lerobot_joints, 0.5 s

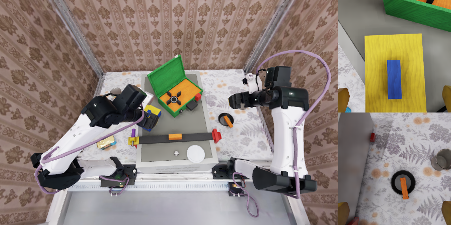R joints -10 70 90 -77 -12 -18, 270 -311 302, 56 12 -82, 22 -98 0, 93. L joints -51 70 90 -79 -10 -15, 201 127 293, 45 -26 -85, -50 -87 0, 91. Camera -108 3 845, 50 3 -87, 0 -100 -3
{"right_j1.pos": -10.0, "right_j2.pos": 69.6, "right_j3.pos": 90.0, "right_j4.pos": -77.0, "right_j5.pos": -12.0, "right_j6.pos": -17.6, "right_grip.pos": 100, "left_j1.pos": -51.1, "left_j2.pos": 70.4, "left_j3.pos": 90.3, "left_j4.pos": -78.9, "left_j5.pos": -9.5, "left_j6.pos": -15.1, "left_grip.pos": 98}

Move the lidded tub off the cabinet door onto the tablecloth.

{"right_j1.pos": -10.0, "right_j2.pos": 69.6, "right_j3.pos": 90.0, "right_j4.pos": -77.0, "right_j5.pos": -12.0, "right_j6.pos": -17.6, "right_grip.pos": 99, "left_j1.pos": -50.2, "left_j2.pos": 71.7, "left_j3.pos": 92.4, "left_j4.pos": -81.1, "left_j5.pos": -8.6, "left_j6.pos": -15.1, "left_grip.pos": 100}
